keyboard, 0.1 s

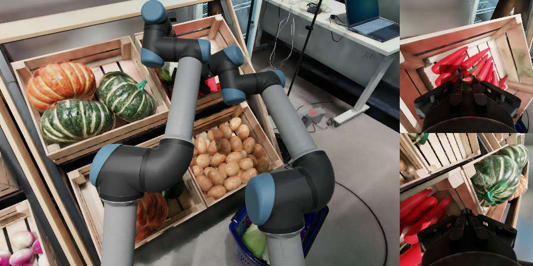R -114 576 813, -82 54 18, -57 -78 -27, 1. L -112 513 968, 11 78 62, 99 -13 -1, 16. Camera 1459, 0 73 69, 100 0 0

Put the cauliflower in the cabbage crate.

R> d4 r4 s3 x1 L> d3 r4 s3
